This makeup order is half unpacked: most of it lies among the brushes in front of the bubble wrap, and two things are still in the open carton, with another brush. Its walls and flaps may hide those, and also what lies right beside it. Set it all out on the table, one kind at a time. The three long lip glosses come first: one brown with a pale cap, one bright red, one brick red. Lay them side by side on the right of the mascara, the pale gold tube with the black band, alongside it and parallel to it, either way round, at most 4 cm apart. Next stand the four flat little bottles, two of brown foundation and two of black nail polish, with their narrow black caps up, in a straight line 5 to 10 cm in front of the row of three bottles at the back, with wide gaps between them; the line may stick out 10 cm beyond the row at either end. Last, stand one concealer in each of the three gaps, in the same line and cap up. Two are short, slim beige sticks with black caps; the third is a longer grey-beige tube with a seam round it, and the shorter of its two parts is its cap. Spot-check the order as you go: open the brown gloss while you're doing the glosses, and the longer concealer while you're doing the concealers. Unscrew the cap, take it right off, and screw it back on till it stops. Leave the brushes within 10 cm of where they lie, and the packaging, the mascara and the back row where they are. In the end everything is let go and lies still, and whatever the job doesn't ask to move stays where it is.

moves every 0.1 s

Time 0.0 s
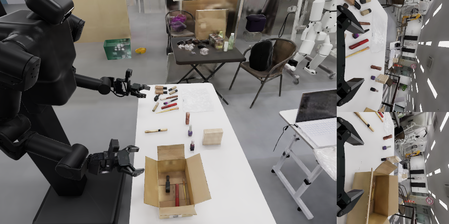C540 R471684390591529531530508405107e345633388 L470677514598514484487485402107e341634508

L500500503501500503500
L499501507501499505500
L498500515503499510500e490492530
L497501521504499515500e489489542
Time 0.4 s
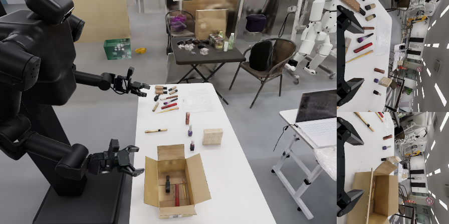C540 R471684390591529531530508405107e345633388 L470679519596527487491485402107e339632514

L496498520505501516500
L496499521504500516500
L498498525505499515500e503491537
L499498525505498515500e509492538
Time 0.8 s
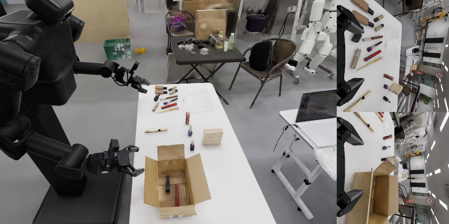C540 R471684390591529531530508405107e345633388 L468680528586550490495489401107e339629528

L498498523506500516500
L500496523505499515500
L502495524505499514500
L502495522504499513500
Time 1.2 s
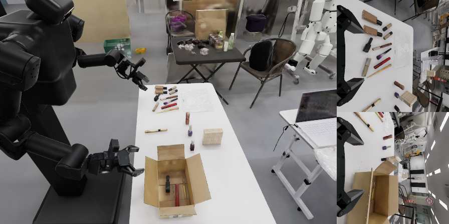C540 R471684390591529531530508405107e345633388 L465681536571570494498494400107e345628537

L503495517503499508500
L504495513502499506500
L501498511502499507500
L503497512502499505500
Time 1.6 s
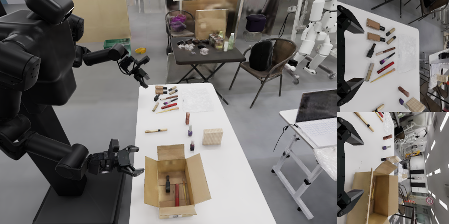C540 R471684390591529531530508405107e345633388 L466680541563578497499497400107e353629541

L501498510502499505500
L500499509502499505500
L502498508501499505500
L501499509501499505500
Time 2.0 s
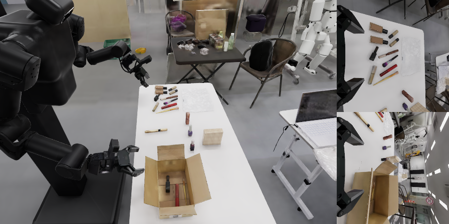C540 R471684390591529531530508405107e345633388 L465681544556583499500499400107e357629542

L502498507501500503500
L502499504
L501499502
hold
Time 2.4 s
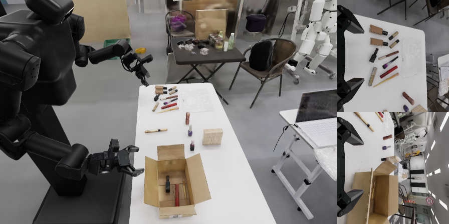C540 R471684390591529531530508405107e345633388 L465680546554584500500500400107e360630543

hold
L503502497500498501460
L506505493500496502460
L513509483498493505460
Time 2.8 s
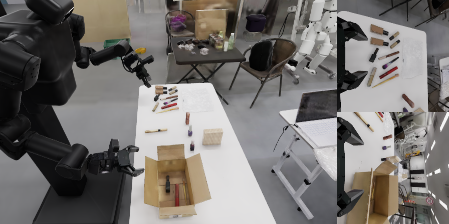C540 R471684390591529531530508405107e345633388 L466682544551586503505501400074e364632539

L518512477498491507460
L524510472497491506464e541514467
L523511471497491506476e539510468
L522512474497490506489
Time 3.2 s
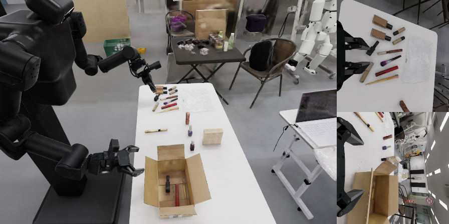C540 R471684390591529531530508405107e345633388 L473688535541591508519500402033e379637526

L522512471496491506500
L522512473497491506500
L519511477497491506500
L514506482497494504500
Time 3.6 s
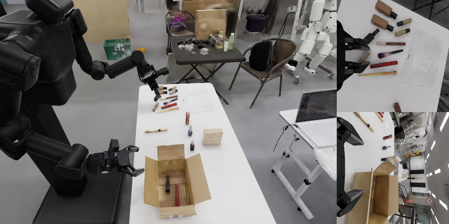C540 R471684390591529531530508405107e345633388 L481693526531594509531499405031e392637513

L511505486498495503500e515496494
L509506489499495504500e513496499
L507507490499496504500
L508504491499497502500
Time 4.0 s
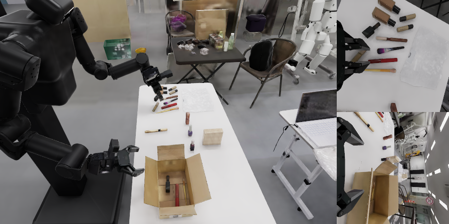C540 R471684390591529531530508405107e345633388 L484695522526596510538499407031e398636511

L506503492499498502500
L504502496
L504502496500498501500e502499508
L504503495500497501500e502499510
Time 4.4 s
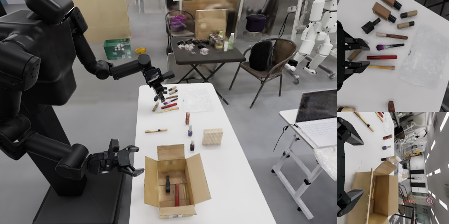C540 R471684390591529531530508405107e345633388 L486696519524597510541499409031e400635510

L502505496501498502500
L503504495500499502500
L502501496
Le500499506
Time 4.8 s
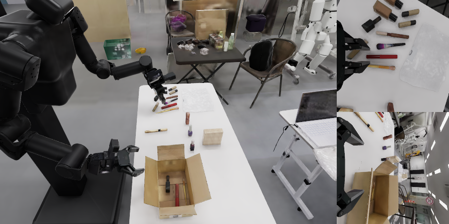C540 R471684390591529531530508405107e345633388 L487697518522597510542499409031e401635511

Le499500506
L499502502
L499502501
hold
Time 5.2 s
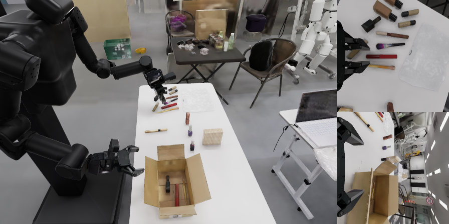C540 R471684390591529531530508405107e345633388 L487697518522597510542500409031e401634512

hold
hold
L500505499
L501509499
L501517500
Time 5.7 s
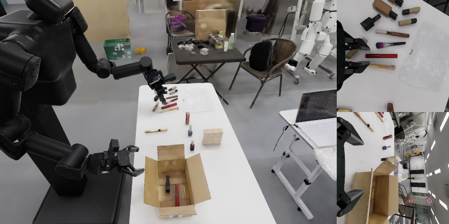C540 R471684390591529531530508405107e345633388 L487700518522597510542499409031e401634514

L502523500e500497518
L501522500e501497519
L499519503
L501513501
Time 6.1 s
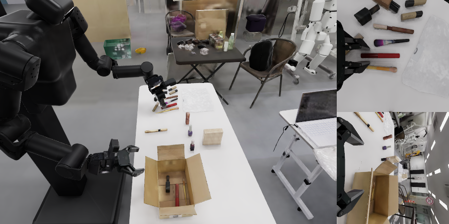C540 R471684390591529531530508405107e345633388 L488708517522597510542500409031e401633519

L502510501
L502507501
L501505501e502497511
L501502501500499500469e501497511
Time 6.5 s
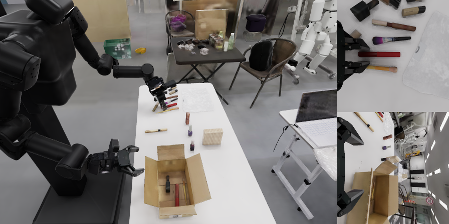C540 R471684390591529531530508405107e345633388 L488711517522597509543499410025e402633520

L500501504502500500469
L501500500501500500481
L500500500500500500487
L500500500500500500487
L500500500500500500487
L501494500
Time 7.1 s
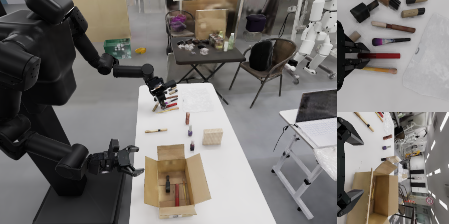C540 R471684390591529531530508405107e345633388 L488711518522597511543500410014e402632521

L500488500
L500482498
L499478496
L497482486499502500490e495502503
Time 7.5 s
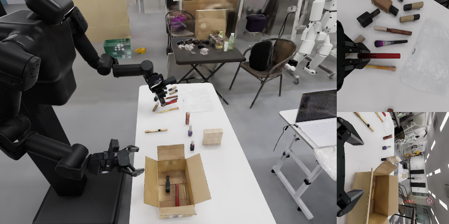C540 R471684390591529531530508405107e345633388 L488703516522597510542500409014e401633521

L495488478e493502502
L491497474501504500490
L490501469500504500490
L489502466500504500490
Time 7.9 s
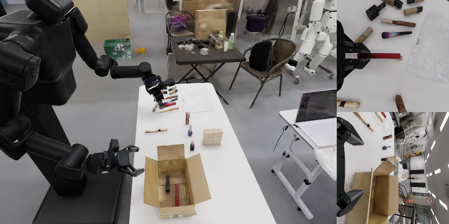C540 R471684390591529531530508405107e345633388 L485701505522597509538500408014e398635519

L490502467500504500490
L490502467500504500490e494502499
L490501467500503500490e495501501
L489502470501504500490
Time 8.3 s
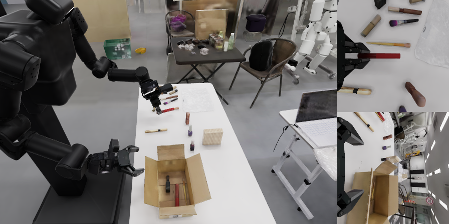C540 R471684390591529531530508405107e345633388 L481702492523597509534500406014e396636516

L489502467500504500490
L489502466500504500490
L490502466499504500490e500500497
L490501467499504500490e502499500
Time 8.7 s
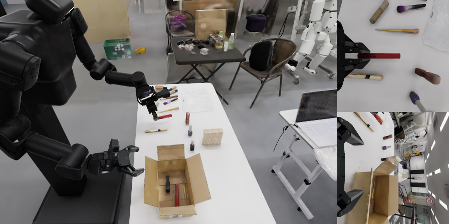C540 R471684390591529531530508405107e345633388 L477703478523597506529499404014e395637512

L490501471501505500490
L491501468500504500490
L491501466500504500490
L490501467500504500490e505499495
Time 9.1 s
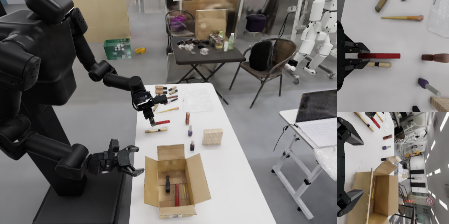C540 R471684390591529531530508405107e345633388 L473703466523597505524500403014e395637508

L490501467500503500490e507498497
L491502473501504500490
L492503475500504500490
L495502481
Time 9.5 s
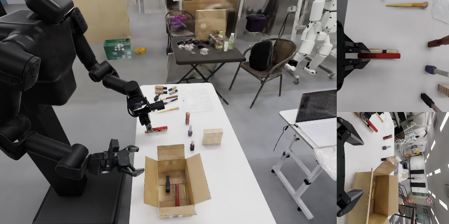C540 R471684390591529531530508405107e345633388 L470704455524597505519500402014e397636506

L497506486e509497502
L498509491e511496506
L499508498
L500506499
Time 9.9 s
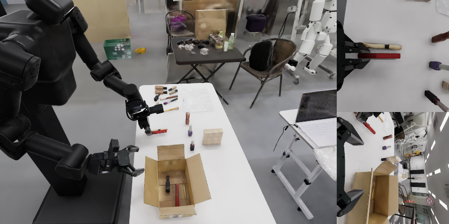C540 R471684390591529531530508405107e345633388 L469707452524597505519500402014e400635507

L500507499
L500507499e509496506
L500506499e510496507
L502506503
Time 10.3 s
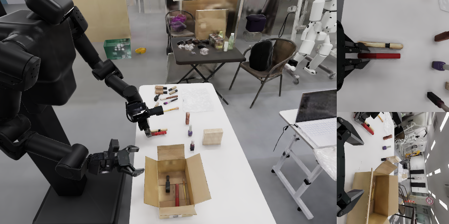C540 R471684390591529531530508405107e345633388 L469710451524597504519500402014e402635508

L501507501
L500505500
hold
hold
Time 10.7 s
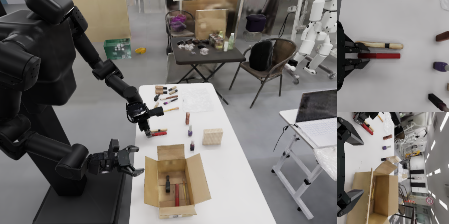C540 R471684390591529531530508405107e345633388 L469711452524597505519500402014e402634508

hold
L500500500500501500514
L500500500500501500511
L500500500500500500509
hold
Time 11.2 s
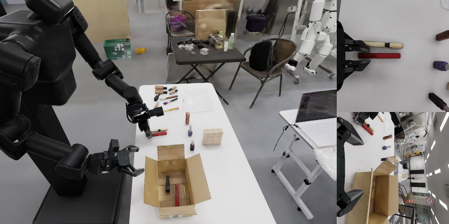C540 R471684390591529531530508405107e345633388 L469711451524597504519500402024e402634508

hold
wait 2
L499494500
L499487500
L499480501
